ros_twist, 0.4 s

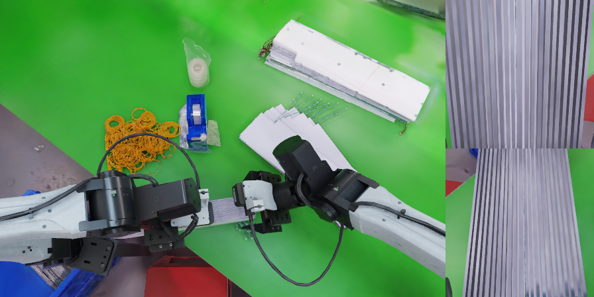R 170 22 91, -29 68 -68, 92 38 -1, 80. L 115 161 92, 8 -20 -98, -93 -37 0, 79. Camera 69 47 734, 33 8 -94, 23 -97 0

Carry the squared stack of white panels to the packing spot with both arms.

right_twist: {linear: {x: -0.007, y: 0.018, z: -0.022}, angular: {x: 0.07, y: 0.02, z: -0.01}}
right_gripper: {position: 0.079}
left_twist: {linear: {x: 0.000, y: -0.002, z: -0.021}, angular: {x: 0.00, y: 0.00, z: 0.00}}
left_gripper: {position: 0.078}
